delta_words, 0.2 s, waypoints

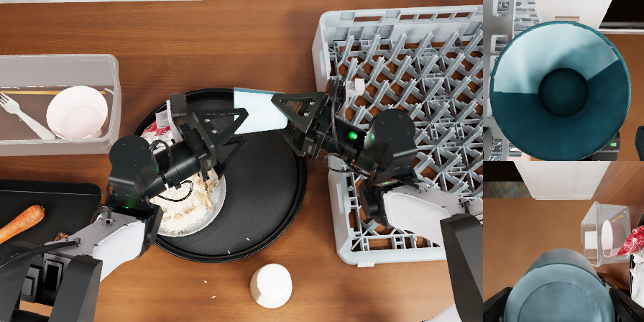R 61 689 356, -88 2 48, 1 100 -2, 62. L -2 686 320, 85 3 52, 1 -100 3, 93. Camera 888, 0 93 36, 100 0 0

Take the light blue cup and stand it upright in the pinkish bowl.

R up 2 near 2 tipaway 0 close 4 L right 3 up 5 near 2 tipaway 1 tipright 1 open 1
